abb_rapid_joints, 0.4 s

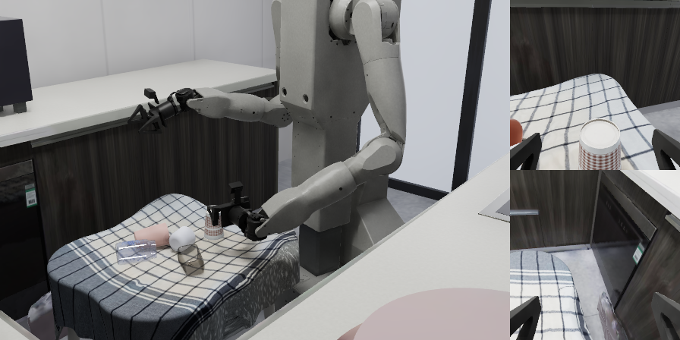R joints 10 -13 -6 114 -5 -34 5, 585 -319 347, 94 -1 -33, 3 -99 13, 89. L joints 6 23 -30 -69 24 -26 71, 449 30 140, 0 -100 -3, -100 0 -1, 89. Torso joints -389. Base. Camera 1324 1553 904, -52 -78 -34, -83 55 0
T_ROB_R: MoveAbsJ [10.2,-12.7,-6.0,114.1,-4.6,-33.8,4.5], vmax, fine, tool0;
T_ROB_R: g_MoveTo 89.5;
T_ROB_L: MoveAbsJ [6.4,23.4,-30.4,-68.5,24.1,-25.6,70.7], vmax, fine, tool0;
T_ROB_L: g_MoveTo 89.2;
Set_torso [-388.6];
Set_base [0.0,0.0,0.0];

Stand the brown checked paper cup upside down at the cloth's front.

T_ROB_R: g_MoveTo 89.4;
T_ROB_L: MoveAbsJ [6.1,23.3,-30.5,-68.5,24.1,-25.5,70.7], vmax, fine, tool0;
T_ROB_L: g_MoveTo 90.0;
